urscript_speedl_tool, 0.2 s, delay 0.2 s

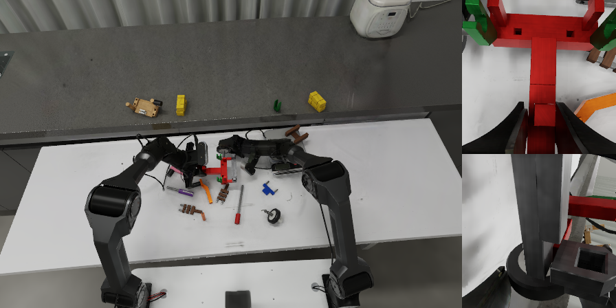R -36 869 581, -90 32 29, -37 -92 -13, 51. L -117 874 479, 49 86 14, 3 14 -99, 20. Camera 933, -1 85 53, 100 2 0

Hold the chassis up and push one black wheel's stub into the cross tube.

speedl(in_tool([0.008, -0.002, -0.006, 0.00, 0.00, 0.00]), a=5) # right
rq_move(227) # right
speedl(in_tool([0.000, 0.000, 0.000, 0.00, 0.00, 0.00]), a=5) # left
rq_move(255) # left
